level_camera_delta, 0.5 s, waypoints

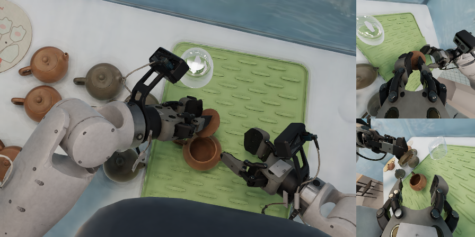R 110 912 156, -76 22 61, 62 52 59, 76. L 44 862 198, 77 59 22, 60 -57 -55, 11. Camera 1012, 0 97 22, 100 0 0

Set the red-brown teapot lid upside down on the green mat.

R494463548466508557501 L495495529471486438489
